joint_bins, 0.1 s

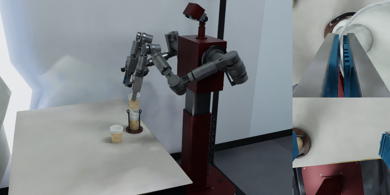R joints 165 -94 48 97 51 -132 -100, 403 -197 242, 30 6 -95, -15 -98 -11, 74. L joints -149 -110 149 -78 -40 105 -56, 418 11 216, 16 -20 -97, -36 -92 13, 4. Camera 946 1680 857, -32 -88 -34, -94 34 0

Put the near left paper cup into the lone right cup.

128 128 128 128 128 128 128 255 130 128 130 129 129 126 129 5
